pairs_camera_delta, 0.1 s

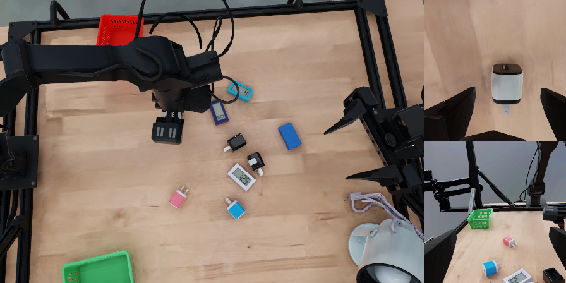R 221 20 510, -94 32 -9, -33 -90 28, 80. L -91 -72 706, -2 22 97, -8 97 -22, 54. Camera 722, 0 -21 -98

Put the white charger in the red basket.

R: position x=+0 y=+0 z=+0 rotation rx=+0.0 ry=+0.0 rz=+0.0 | L: position x=-1 y=+3 z=+12 rotation rx=+0.0 ry=-0.2 rz=-0.1 grip=+1
